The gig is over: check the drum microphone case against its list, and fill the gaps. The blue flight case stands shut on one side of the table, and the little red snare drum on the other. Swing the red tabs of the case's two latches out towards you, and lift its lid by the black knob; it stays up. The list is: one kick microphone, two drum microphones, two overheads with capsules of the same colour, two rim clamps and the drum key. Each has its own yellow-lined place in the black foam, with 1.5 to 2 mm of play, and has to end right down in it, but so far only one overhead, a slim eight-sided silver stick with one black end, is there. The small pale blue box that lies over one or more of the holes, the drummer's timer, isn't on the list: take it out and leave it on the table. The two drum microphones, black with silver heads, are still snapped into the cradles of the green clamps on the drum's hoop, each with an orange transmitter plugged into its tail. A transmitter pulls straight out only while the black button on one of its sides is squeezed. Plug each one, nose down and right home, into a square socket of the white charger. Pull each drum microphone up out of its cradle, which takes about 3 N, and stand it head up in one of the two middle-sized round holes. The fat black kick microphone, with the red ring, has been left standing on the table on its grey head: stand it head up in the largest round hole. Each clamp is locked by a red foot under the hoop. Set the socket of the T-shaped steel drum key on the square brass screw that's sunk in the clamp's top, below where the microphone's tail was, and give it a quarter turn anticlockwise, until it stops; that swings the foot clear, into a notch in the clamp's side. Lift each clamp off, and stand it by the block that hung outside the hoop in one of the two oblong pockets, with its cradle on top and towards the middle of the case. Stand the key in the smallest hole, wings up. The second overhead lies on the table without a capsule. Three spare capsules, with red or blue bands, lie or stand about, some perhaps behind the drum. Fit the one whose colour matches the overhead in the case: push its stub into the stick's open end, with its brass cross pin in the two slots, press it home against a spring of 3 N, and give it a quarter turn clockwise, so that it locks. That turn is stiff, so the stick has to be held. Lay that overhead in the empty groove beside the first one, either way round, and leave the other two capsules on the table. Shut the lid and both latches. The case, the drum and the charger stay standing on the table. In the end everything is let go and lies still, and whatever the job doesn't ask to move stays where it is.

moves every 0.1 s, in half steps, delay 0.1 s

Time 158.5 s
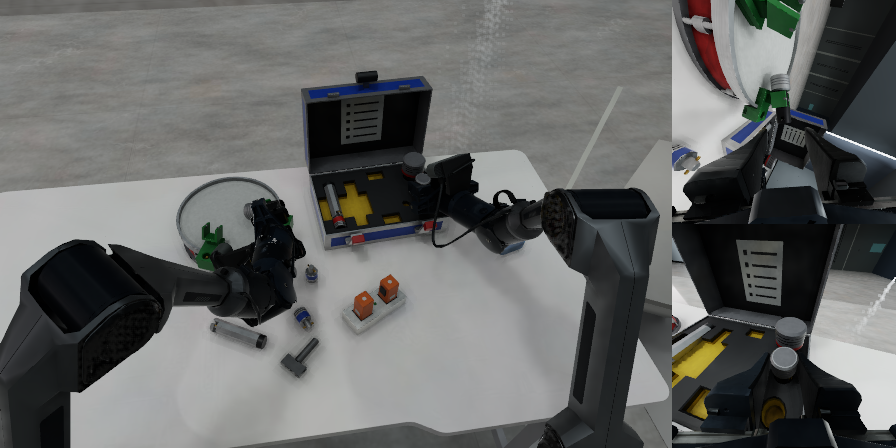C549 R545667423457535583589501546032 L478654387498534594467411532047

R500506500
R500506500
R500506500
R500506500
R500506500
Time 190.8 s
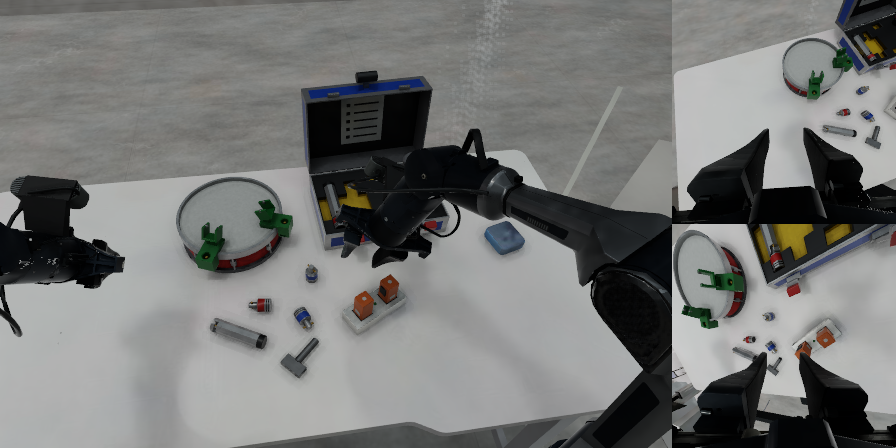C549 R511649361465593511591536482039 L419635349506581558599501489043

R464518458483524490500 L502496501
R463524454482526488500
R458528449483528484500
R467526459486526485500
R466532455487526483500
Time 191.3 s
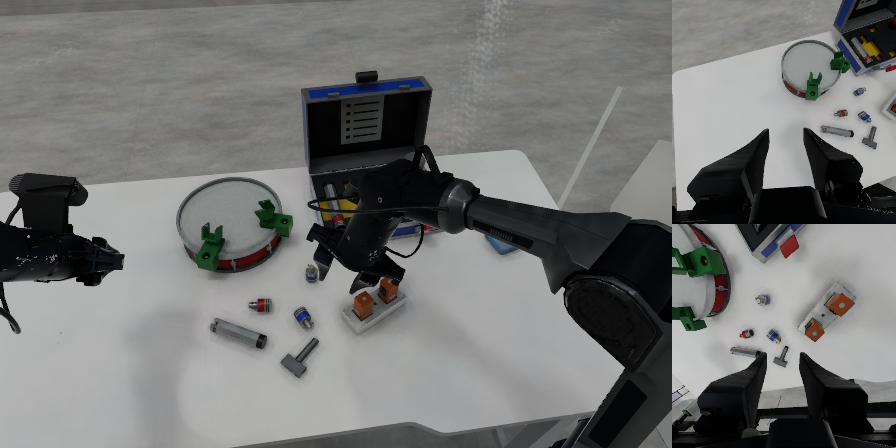C549 R501654350477597505589523460039 L420634349507581558599500489043

R464540456489526480500
R469538460489524482500
R475540465491520482500
R482540471494516483500
R486538477496516485500
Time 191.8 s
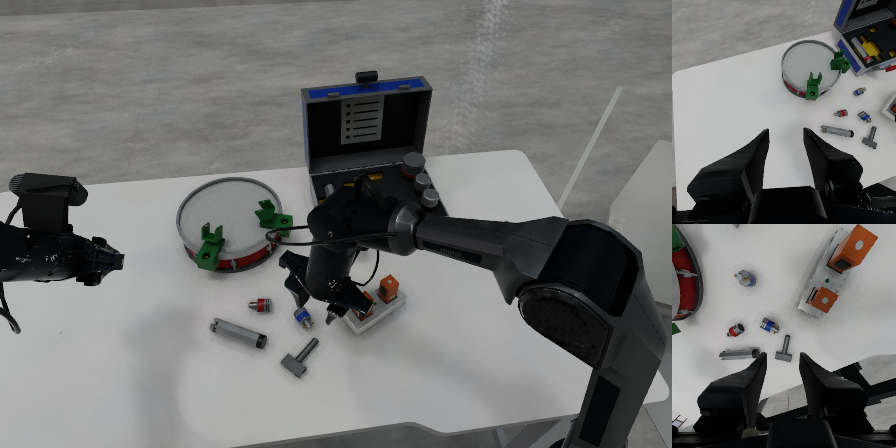C549 R494661343488599501584511447039 L420634349507581558599500489043

R489532480497512486500
R490526484497510488500
R495518489498506492500
R498516490499506494500
R500514492499504494500
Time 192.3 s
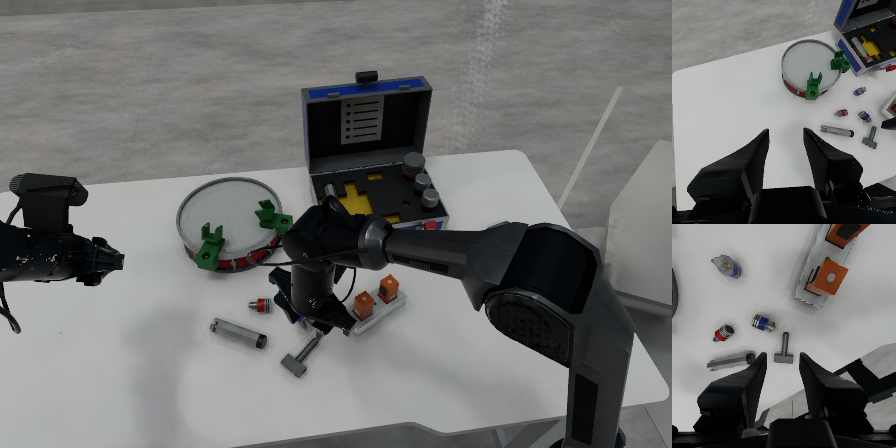C549 R492667340495600500581504441039 L420634350507581558599500489043

R498516492498504492500
R498518492498504492500
R499518490500504492500
R502512491500502494500
R503506495
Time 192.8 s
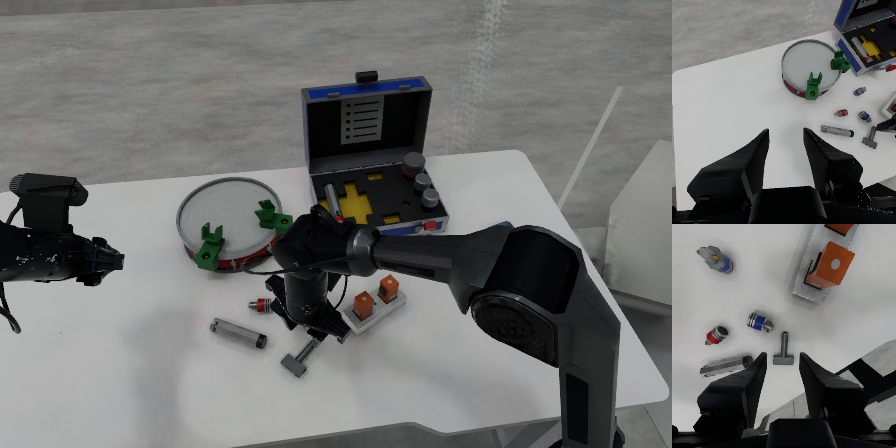C549 R491670339498600500579501439039 L420634350507581558599500489043

R503504497
R504502499
R503502497
R504502499
R504502499
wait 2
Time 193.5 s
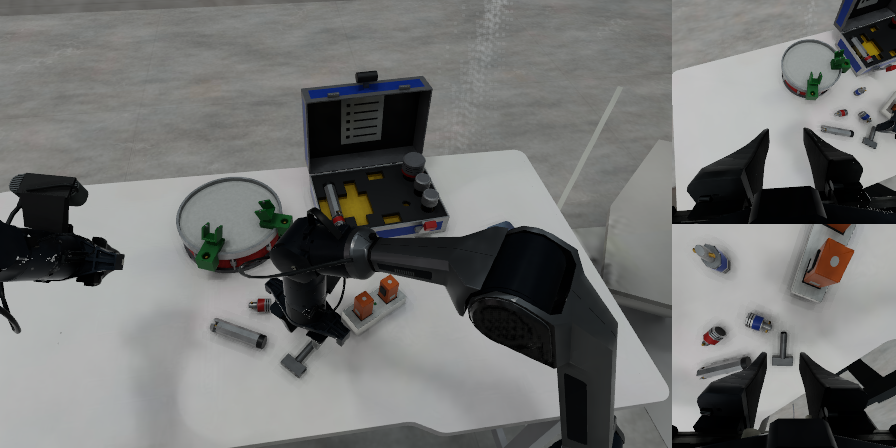C549 R491670338500600500579500439039 L420634350507581558599500489043

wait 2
R500508498500500500493
R500514498500500500493
R500528498500500500493
R500538500
R498534500
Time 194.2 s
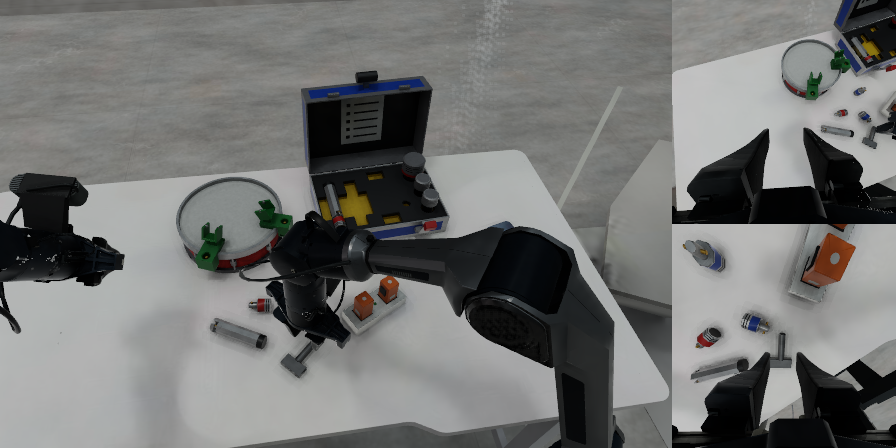C549 R491673338501600499579499439029 L420634350507581558599500489043

R498530500
R498528500
R498528500
R498524500
R499522502
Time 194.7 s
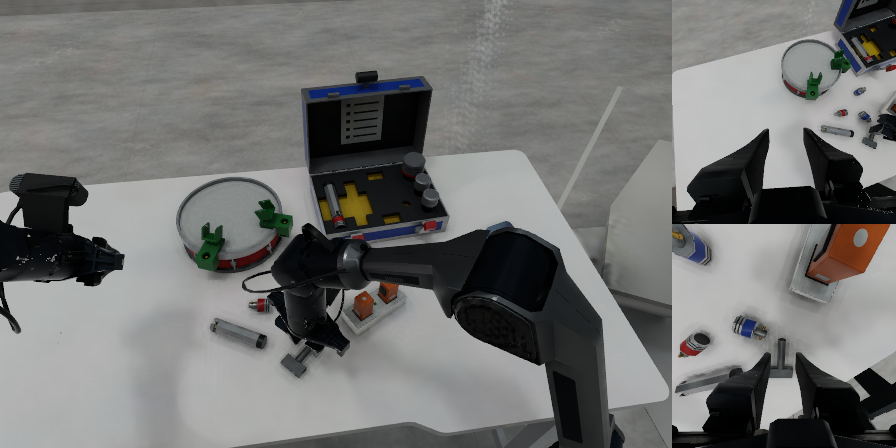C549 R491679338501600499579499439029 L420634350507581558599500489043

R499520504
R501520504
R501518504
R500516502
R500510502
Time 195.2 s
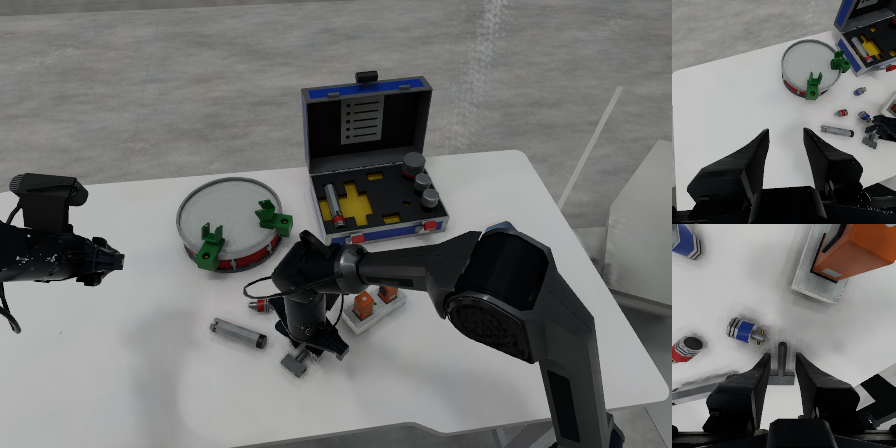C549 R491681338501600499579499439029 L420634350507581558599500489043

R500506502
R500504502500502502470
R500504502500502502470
R500504502500502502485
R502504501500500500488
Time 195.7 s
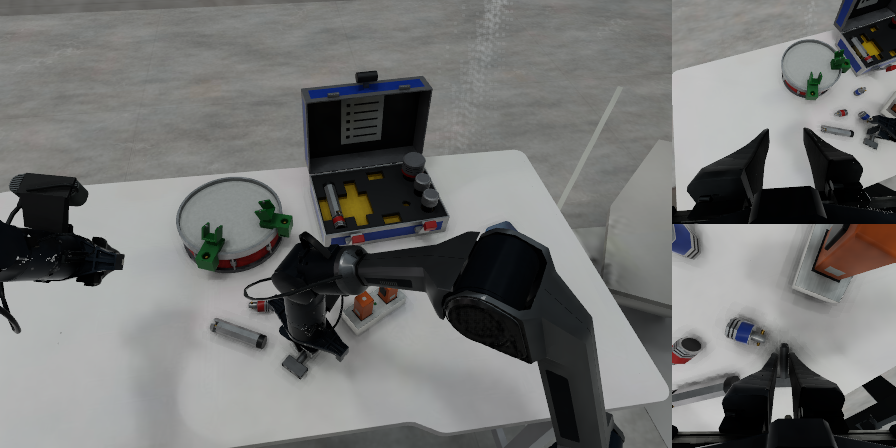C549 R491682338501600499579499439012 L420634350507581558599500489043

R500504502500500500488
R500504500500500500488
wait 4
R500496500 L512502499503504505500
R500490500 L522504498508510508500
R502476501 L538506496519518516500
R502460501 L548506494526524522500
R501446506498502509490 L554504494533528525505
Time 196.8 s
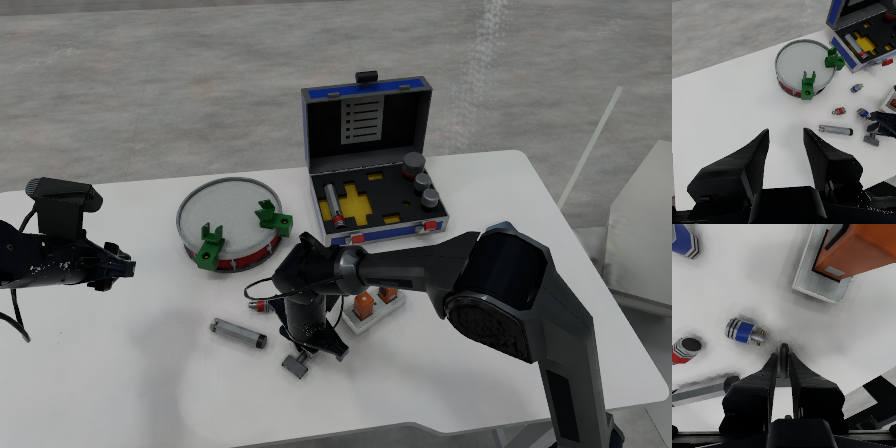C549 R491682338501600499579499439012 L424635349508579560598504482043

R501434512496504517490 L554502494535530522505
R503430520493508529490 L557502496536530520500
R505434521491508537490 L561500495537532517500
R505438526490508542490 L564500494536534513500
R501436529492510548490 L566498493538534511500
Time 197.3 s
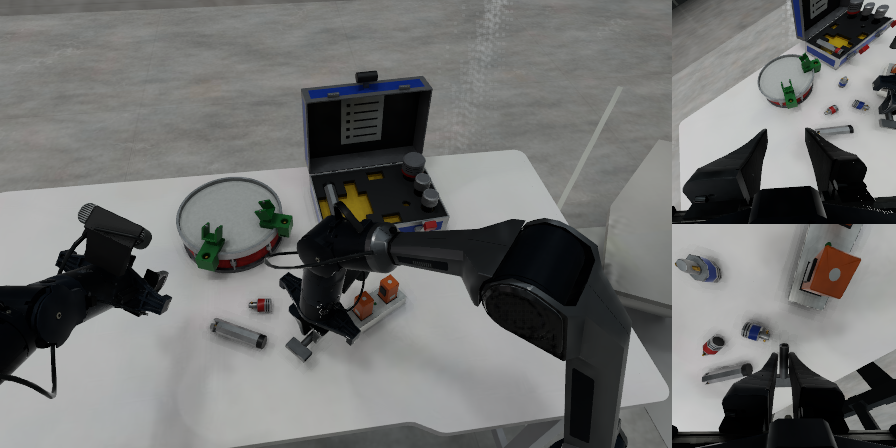C549 R493672341487599496575507434012 L437638348512567573590523464047

R499434529494510549490 L571498494537536507506
R499434529494510549490 L575498493537538507506
R497434530494508549490 L580498492536540503505
R498432532494508549490 L584504489533542502500
R497432530494508549490 L589508485528544497500
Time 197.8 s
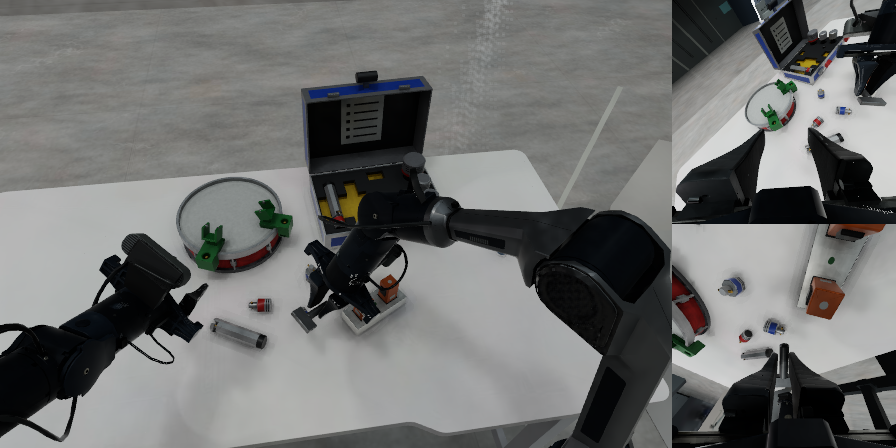C549 R495662348454588492562525426012 L453639346531549582576539448055

R497432530495508547490 L593508484525544494500
R497442521497506538490 L596508481522546488506
R495452514499502527490 L590508481517542485506
R492462502501498518490 L569504480513534486500
R493470496501496512490 L559504481509528485500
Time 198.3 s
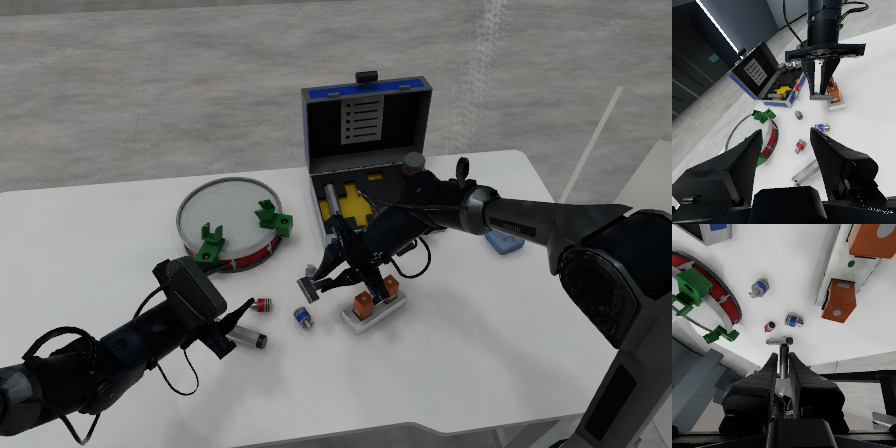C549 R496656353437577494551535421012 L468641345553537576563543435060

R492474494500496508490 L553504480505526486500
R493474496500496508490 L549504481503524487500
R493474496500498508490 L543502481503522487500
R493474496501498506490 L537500484503518489500
R493478498 L528496487502512491500
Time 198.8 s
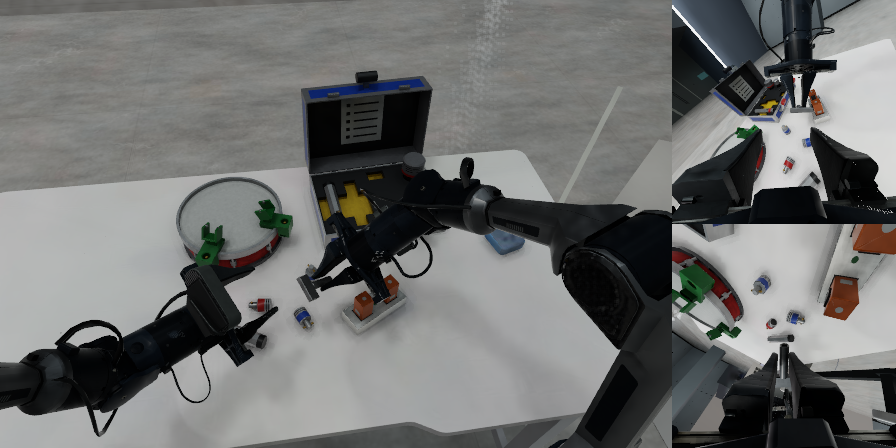C549 R496654353435576493550536421012 L477643343566531569556541428060

R496486499 L524496488502512491500
R496492499 L524496488502512491500
R496494501 L526496489501514489500
R498496500 L528494489501514489500
L526492489501512489500
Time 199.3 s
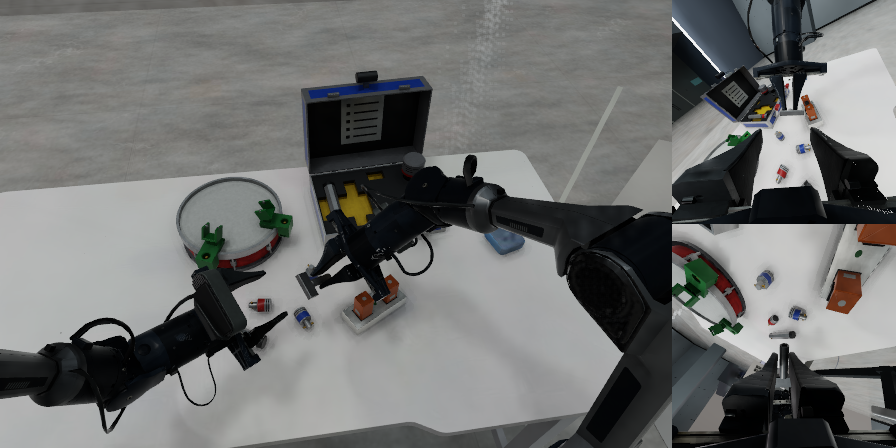C549 R496652353434575493550537422011 L480644342571528565553539425060

L518492491502508491500
L511492493500506494500
L509492494501504496500
L509492494
L508492492
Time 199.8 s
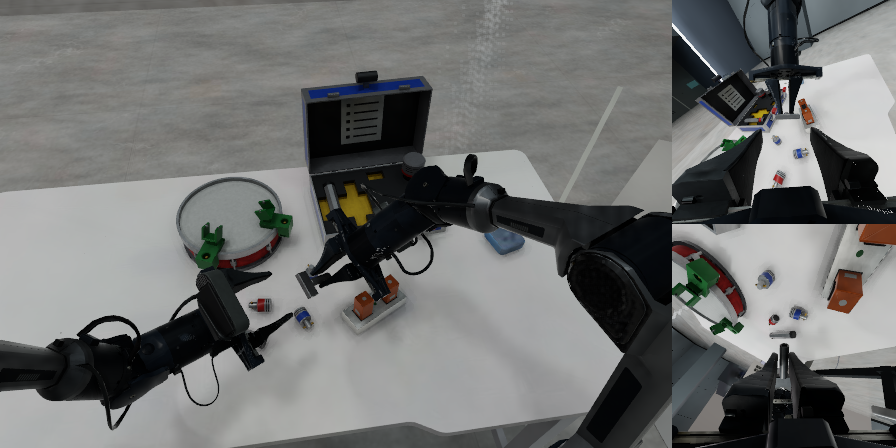C549 R496652353434575494550538422011 L482644342573527563552538424060

L507492494
L505494495
L503496497
L501496498
hold
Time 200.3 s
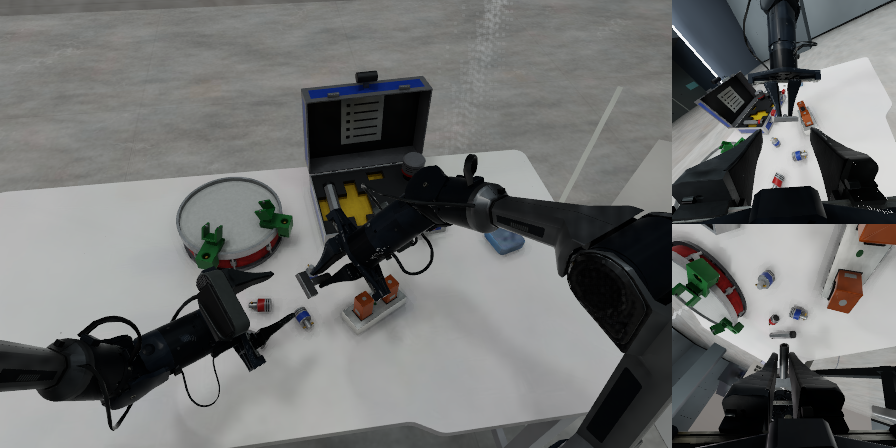C549 R496652353434575494550538422011 L483643342574525562552537423060

hold
L505500503
L512502505
L522506513500500502500
L528512522
L520514520
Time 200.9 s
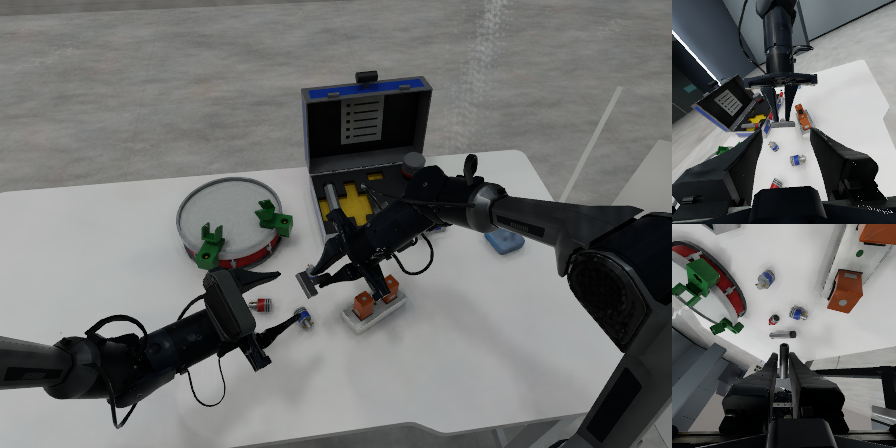C549 R496652353434575494550538422011 L486643342575525561550538422060

L516516521499496504495
L514516521499496504495
L514514521
L511514518
L508516516
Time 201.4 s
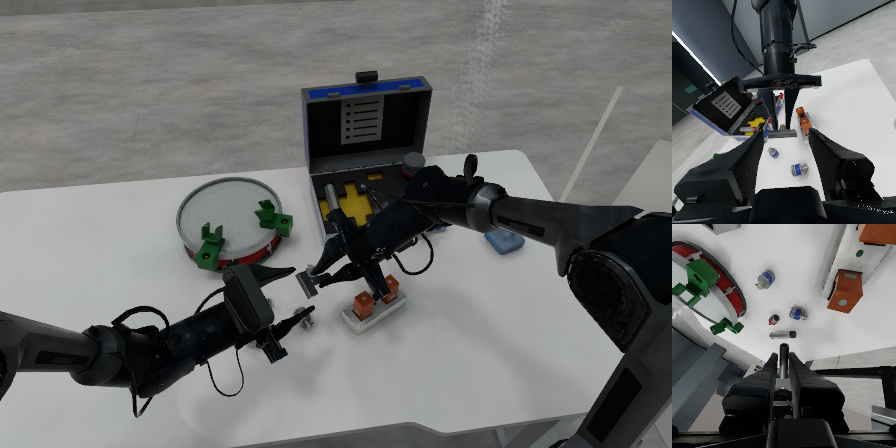C549 R496652353434575494550538422011 L491644345575524561550538423056

L508516516
L508516516
L506516515
L503516514497496505500
L499516511497496505500
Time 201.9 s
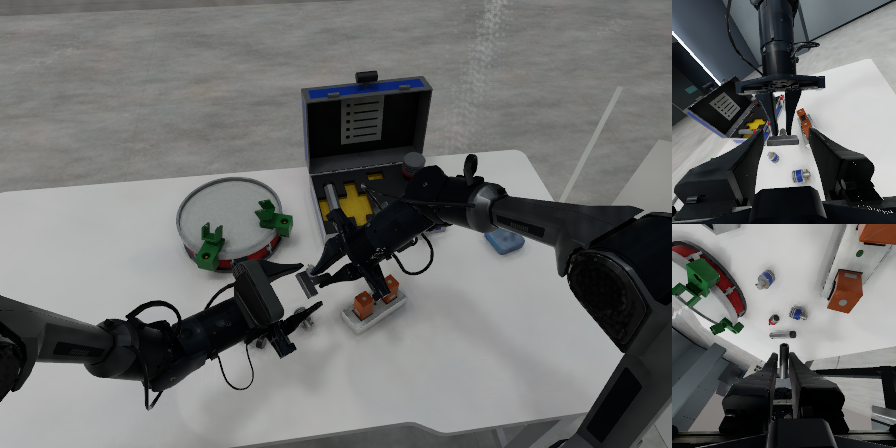C549 R496652353434575494550538422011 L493645347575524561551539423056

L498514507
L495514505497496505460
L495514505497496505460
L495514505497498505460
L497514503497498505461
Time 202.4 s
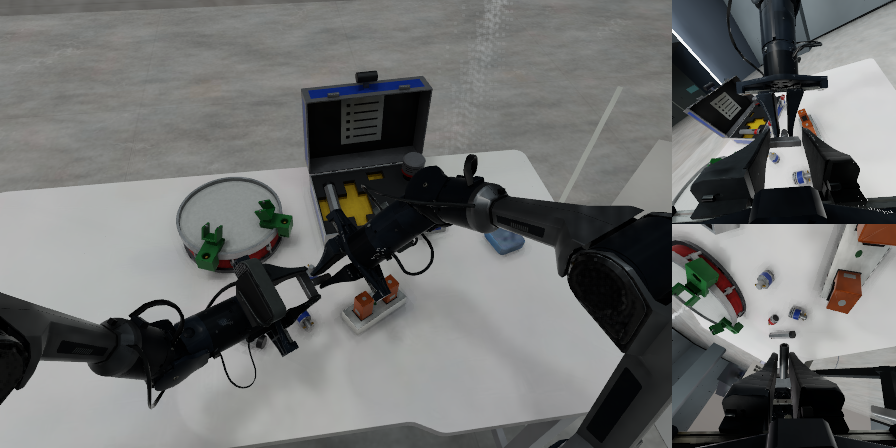C549 R496652353434575493550538422011 L493645347575524562551539423039

L495514503497498505461
L495514503497498505461
L495512503
L496512501
L496512501
L498508500
L498508499
L498508499
L498508499
L498506499
L498506499
L498506499
L498506499
R498498499499500502520 L498504499
R495498497499498502520 L498504499
R497500497500498502515
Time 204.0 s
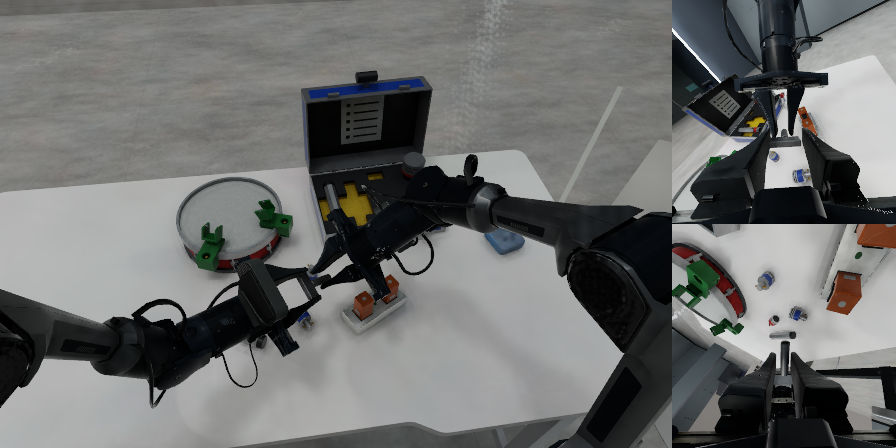C549 R495652353433574494549537421023 L492648348573529562550538423039

R502504500 L509468502510502489490
R506508500503496497500 L512458505513502486490
R507510502503496497500 L511462503511502487490
R509510502503496497500 L509470504510502489490
R507508502503496497500 L505478503507502494490
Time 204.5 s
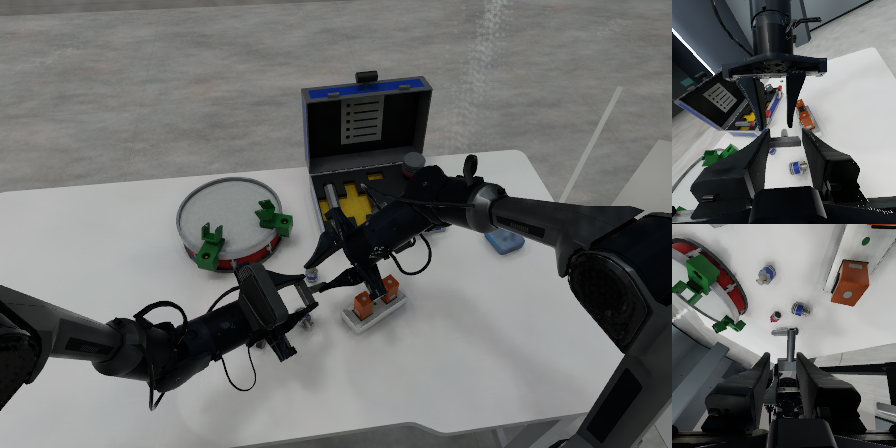C549 R494651353432573494548538421031 L492649347573529562551538423039

R506508500 L502486501
R506508499 L502492501
R504506499 L502496501
R504506499
R502506500
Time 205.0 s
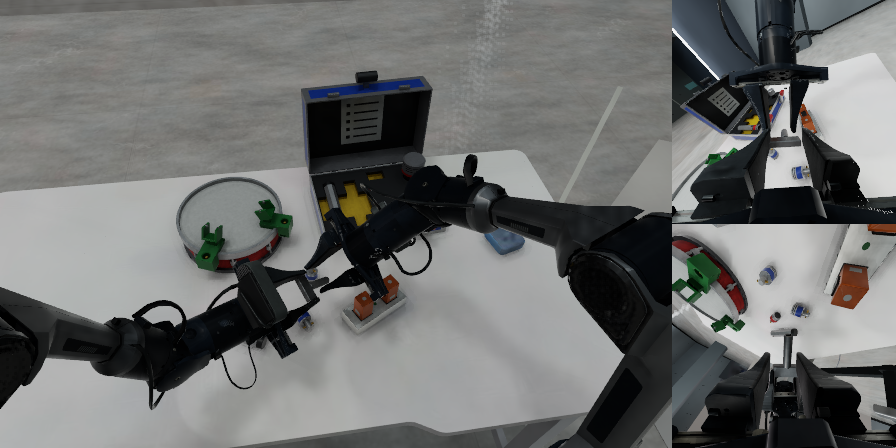C549 R495651353433574493550539422031 L492647348573527562551539423039

R502504500
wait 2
R513490503
R524478506
R533466506 L497494503500498500490
R534456504 L491488506500496500490
R532450504 L476470519499486502490
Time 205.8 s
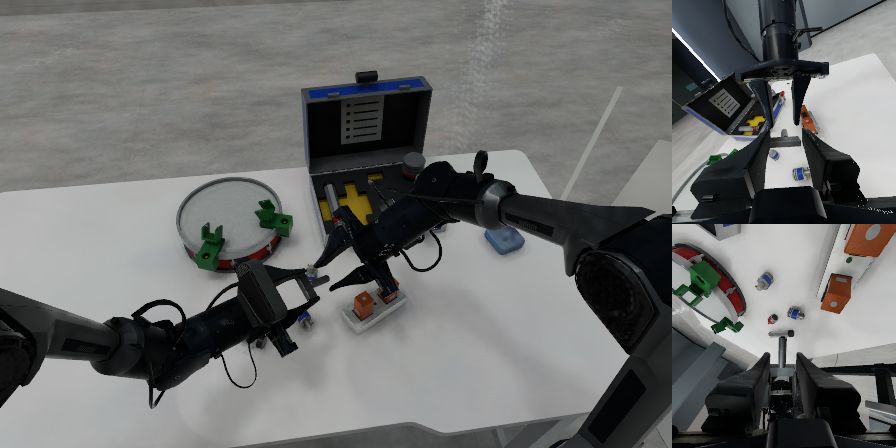C549 R500649353434574492551538422031 L492645348574525563552539424039

R530450505 L462460528496480507490
R520462505 L445458537488470511490
R509476504 L435464544480464511490
R502484501 L448482532480470509490
R499486502 L446492530475470508490
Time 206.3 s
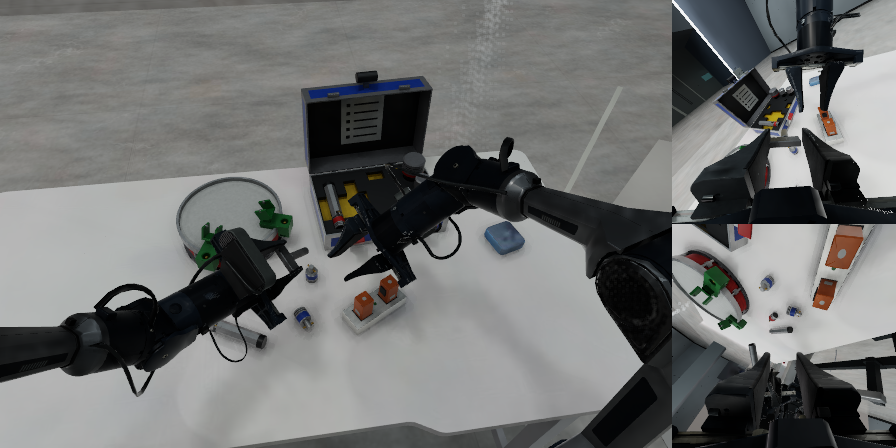C549 R504644353433574492551537422031 L484635355561531573561540432039

R499486502 L442494533471468507490
R499486502 L435494537467464507490
R499488502 L435496537463462508490
R500492502 L437502535460464506490
L438504530460466504490
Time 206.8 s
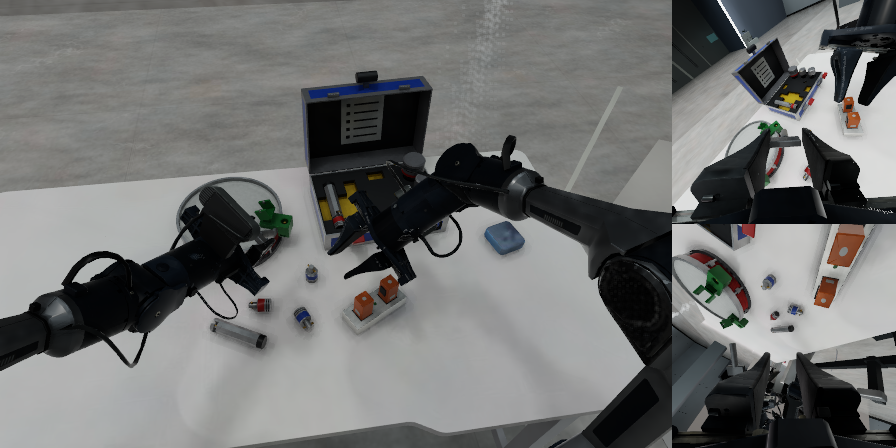C549 R503643354433574493550538422031 L472632363541548577575531441039

L441504528459468502490
L444508525457468503490
L448514524457468501490
L448522524454468499490
L448526522452470500490
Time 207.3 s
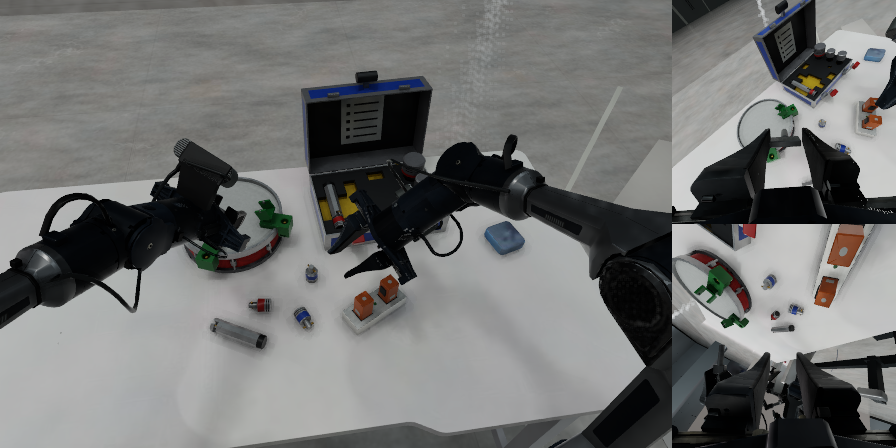C549 R504643354433574493550538422031 L461629370526564572585520452039

L450528521452470500490
L455532518452472498490
L456536515451472496490
L460546512451474496490
L465554509451476496490
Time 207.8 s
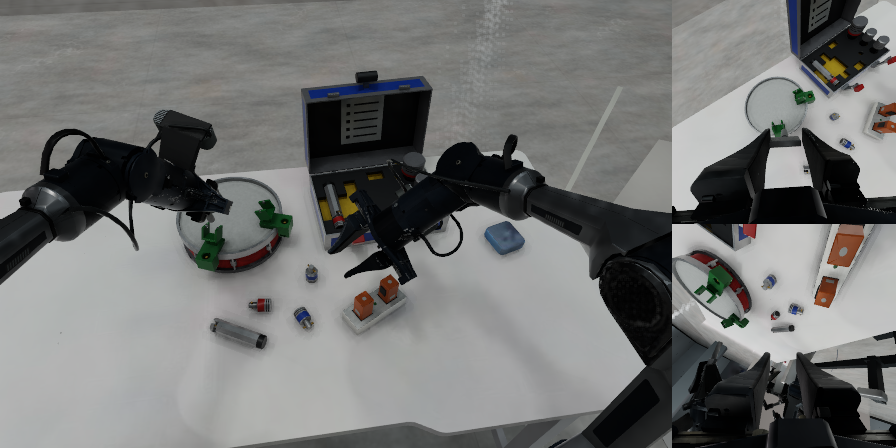C549 R504643354433574493550538422031 L450632377512583555594507468039

L476562502458482496490
L484564496466488496490
L492556492475494498490
L498548492483496498490
L502540491487498497490
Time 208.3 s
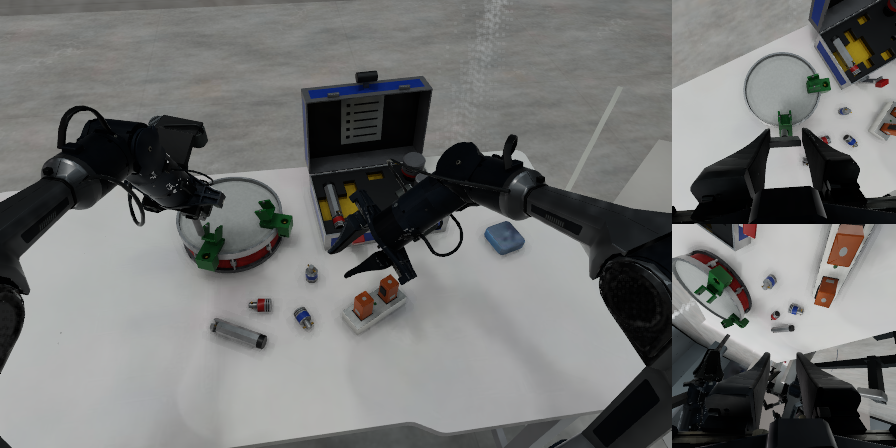C549 R504643354433574493550538422031 L446640379509591541597502475039

L504538491489498499490
L504538491491500498490
L503538489491500498490
L503538489491500498490
L503538489491500498490
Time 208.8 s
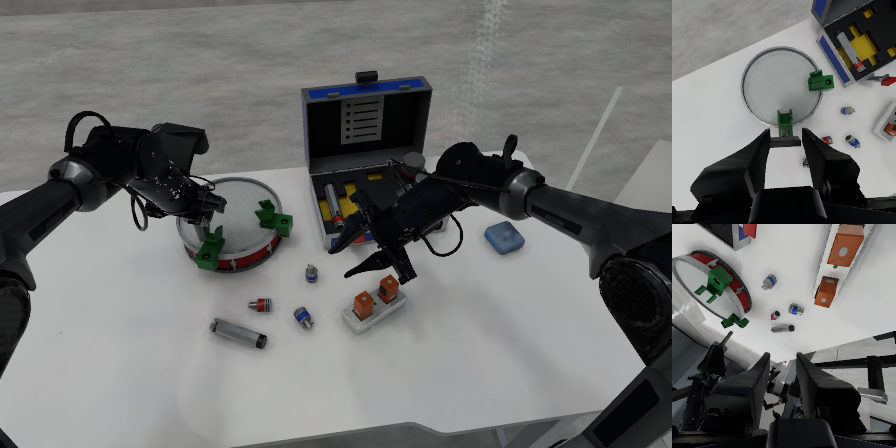C549 R504643354433574493550538422031 L446643379509591540597501476039

L504534491491500498490
L504530491492500500490
L503526489494500500490
L503522489494500500490
L503522489492500500490
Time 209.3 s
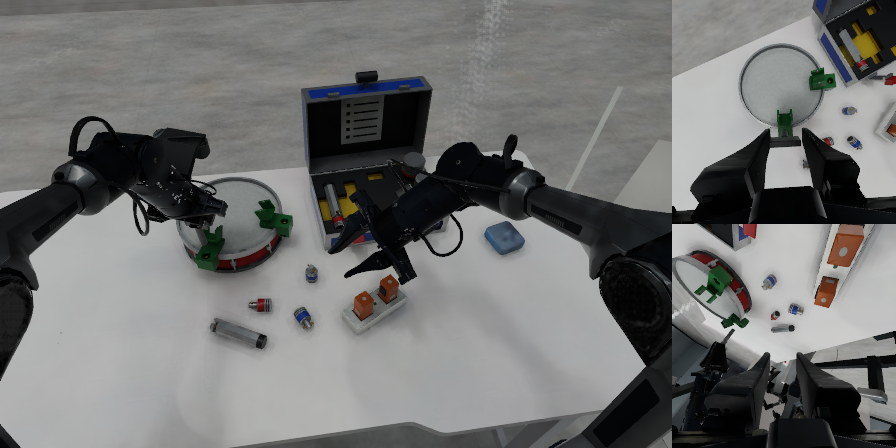C549 R504643354433574493550538422031 L446646379510591540597500476039

L503518489492500500490
L501518489494500500490
L502514491494500500490
L502508493
L503504495
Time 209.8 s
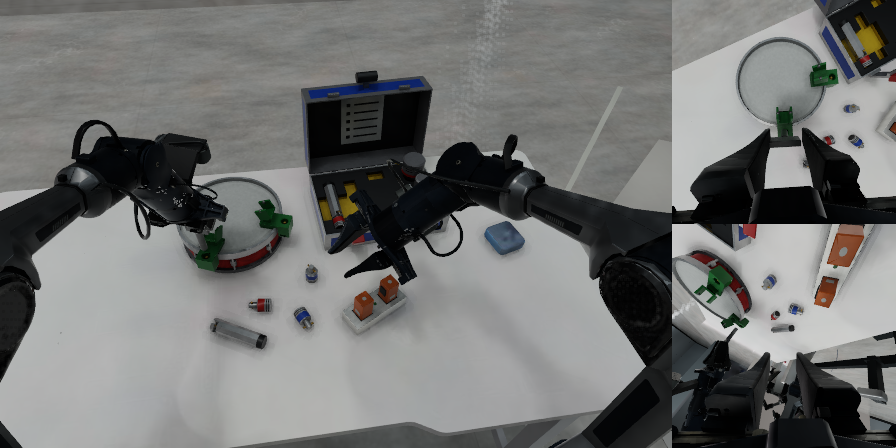C549 R504643354433574493550538422031 L446648378509592538597500476039

hold
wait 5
L502504500
L504508499
L503512497
L504514499
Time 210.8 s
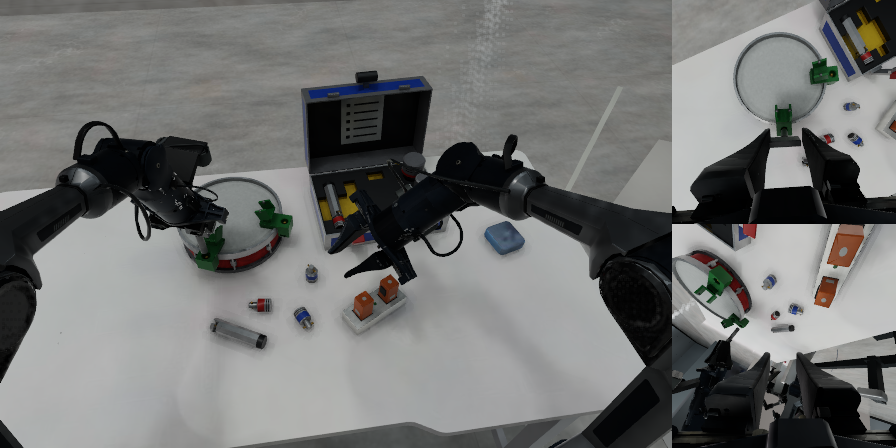C549 R504643354433574493550538422031 L446649377509593536597499476039

L503510503
L501504506
L501502506
L502500508
L502500508
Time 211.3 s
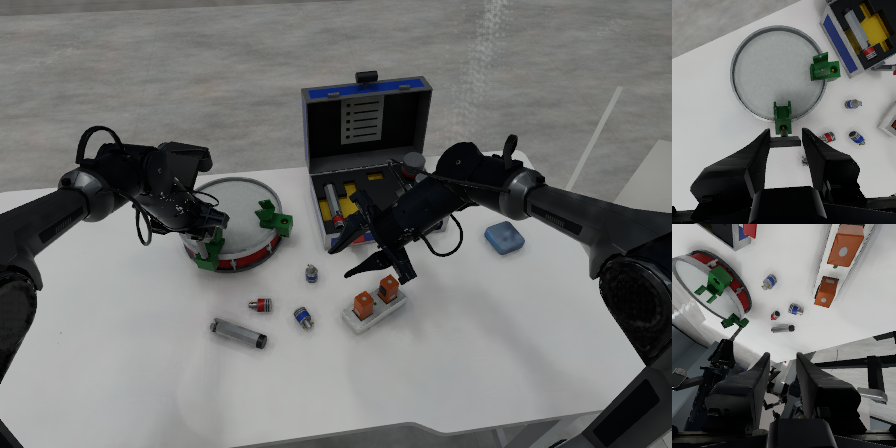C549 R504643354433574493550538422031 L446650376509593535597499476039

L502500508
L503500505
hold
hold
hold
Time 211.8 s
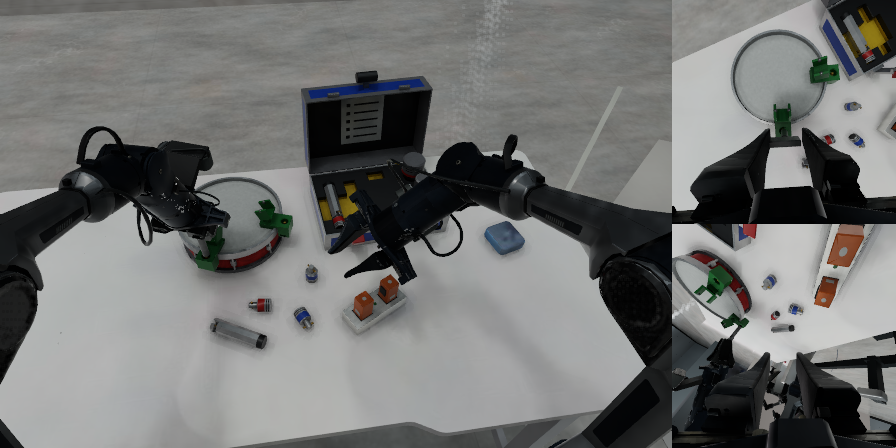C549 R504643354433574493550538422031 L446650377510592537597499476039

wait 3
L498500500
L496500501
L494500501
L492502502
L494502501
L494504501
L494508501
L496508501
L496508501
L496506501
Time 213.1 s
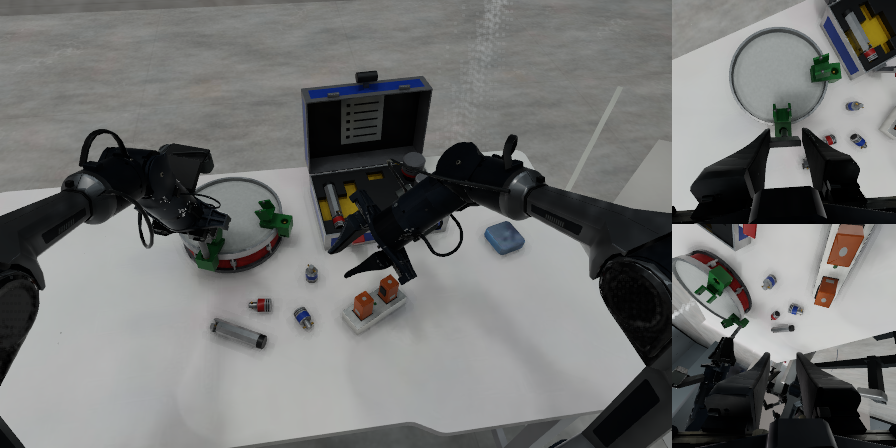C549 R504643354433574493550538422031 L446652377510593537597499476039

L496504499
L496502499
L495502497
L495500497
L497500495
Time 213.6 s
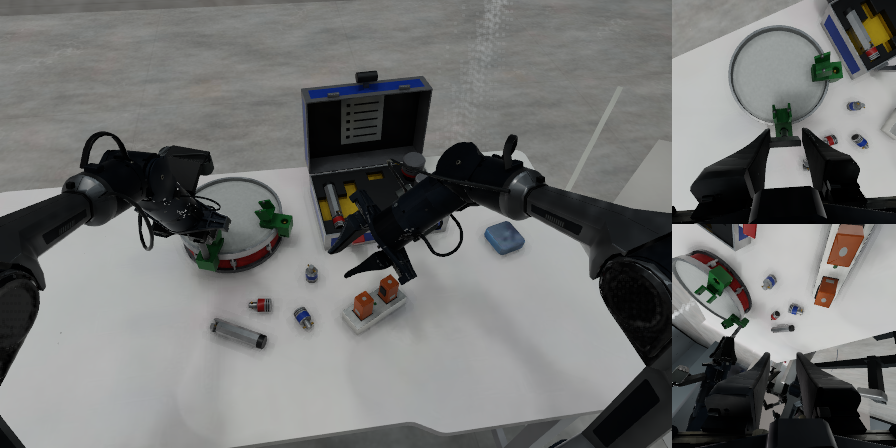C549 R504643354433574493550538422031 L446653377509593537597499476039

L497500497
L497500497
L498502499
L498504500
L498506500
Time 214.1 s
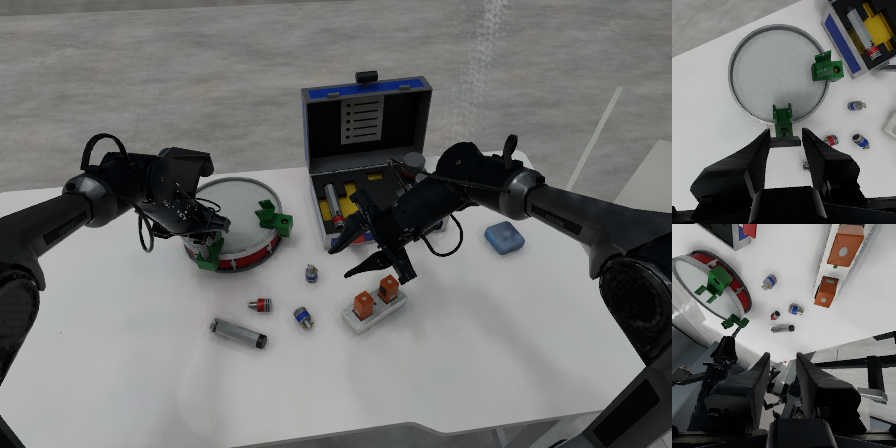C549 R504643354433574493550538422031 L446653377509592537597500476039

L499508502
L497510503
L496510501
L498506500
hold
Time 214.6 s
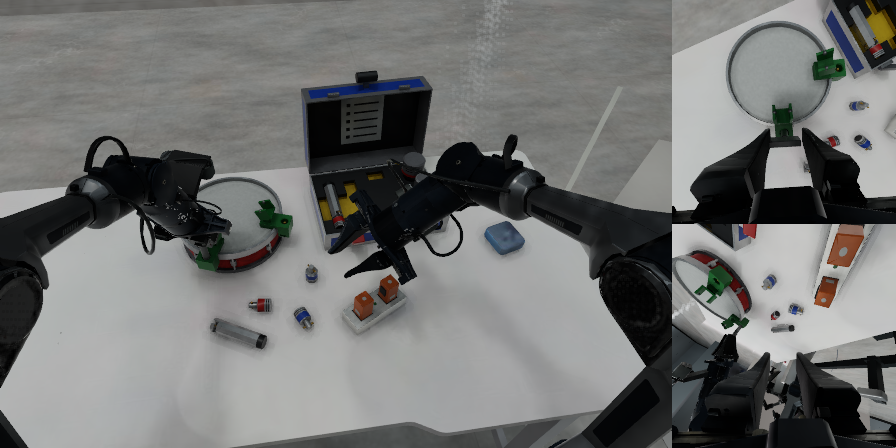C549 R504643354433574493550538422031 L446655377509592537597499476039

hold
hold
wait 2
L498500500500496498490
L500500502498494499490
L499500502498480499490
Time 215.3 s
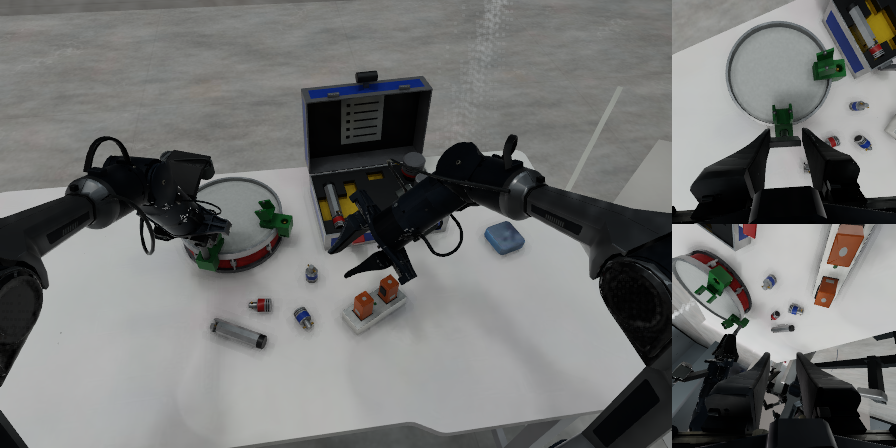C549 R504643354433574493550538422031 L446655377510592537597499477039

L497500503497468497490
L494500501495460497490
L496500501496458499490
L496500501496458501490
L498500500496456501490
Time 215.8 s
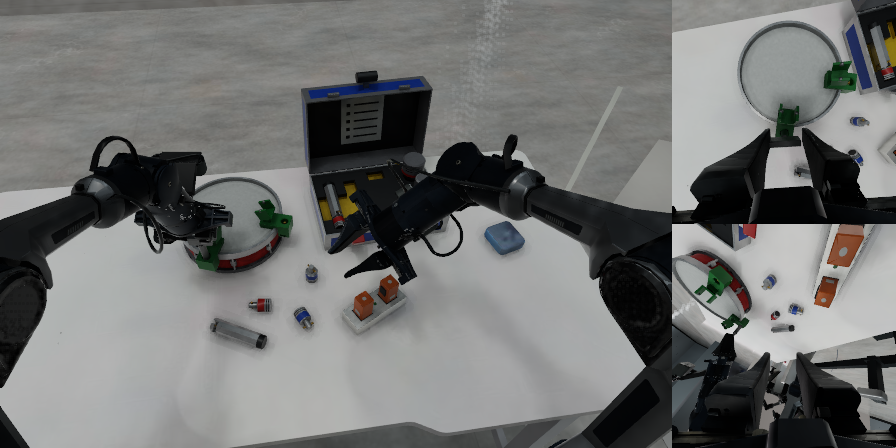C549 R504643354433574493550538422031 L445655377504593537600496500039

L498500500497456503490
L498500499499456502490
L498500499499456502490
L498500499499456502490
L496500499499456502490
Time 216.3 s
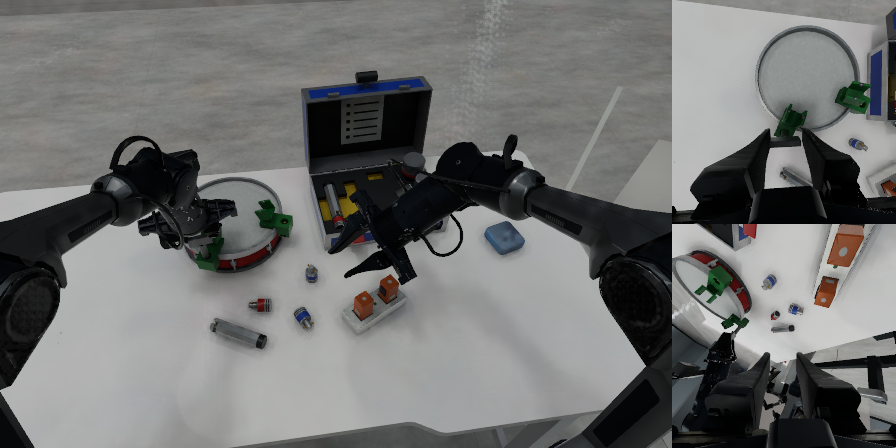C549 R504643354433574493550538422031 L444655377492593535595496530039

L498502499499454502490
L498500499499462502490
L498500499499470502490
L498500499499484502490
L500500500499492502490
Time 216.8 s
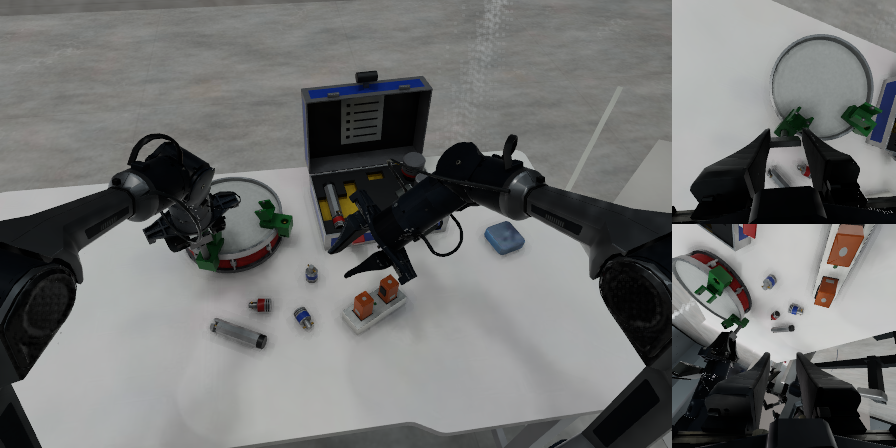C549 R504643354433574493550538422031 L444655377484593532584497554039

hold
hold
hold
hold
hold
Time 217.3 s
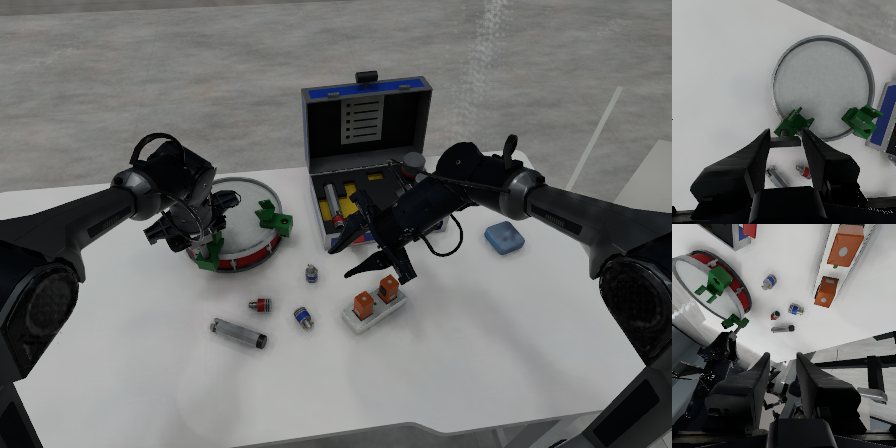C549 R504643354433574493550538422031 L444655377483593531583497556039

hold
hold
L500500500500500500518
L500500500500500500518
L500502498500500500515
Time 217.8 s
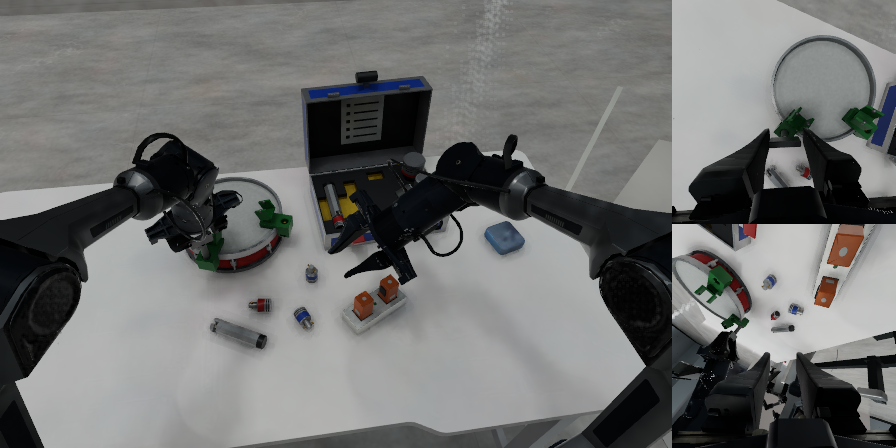C549 R504643354433574493550538422031 L444655377482593530583498556048

L498498500
hold
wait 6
R492496500505496497500 L501490498
R484492502511490495500 L501482498
R471488507523482492507 L503462495
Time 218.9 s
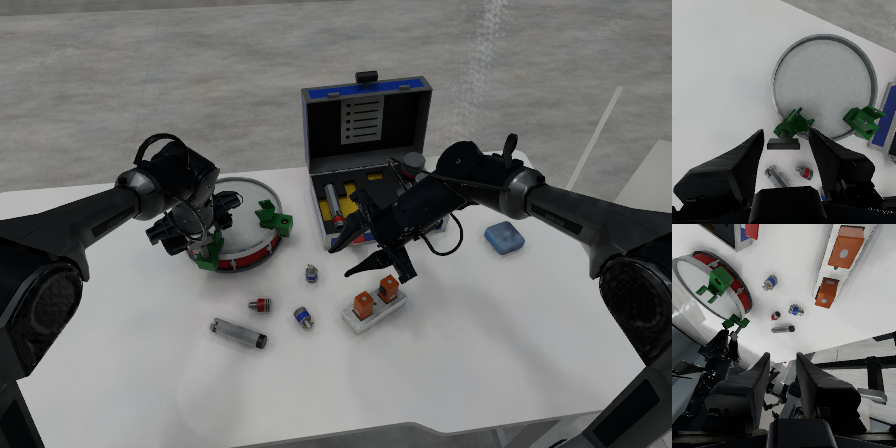C549 R503642354433574494551539423031 L444655377482593531583498556056

R461488510528474489507 L502444491
R456494513533472485507 L496436483500504502500
R455502518535470483500 L492436475500508502500
R451506519535470483500 L478450462504520501500
R450508521537470484500 L465462451507530502500
